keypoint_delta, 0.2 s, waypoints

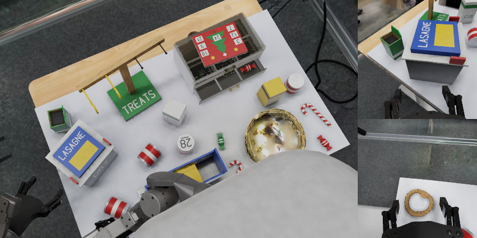R -194 979 -67, -60 68 -41, -56 0 83, 72. L -342 924 74, 35 50 79, 91 1 -41, 72. Camera 1012, 0 96 27, 100 0 0

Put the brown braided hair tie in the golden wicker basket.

R497507499500501500500501501 L500500500500500501499500500
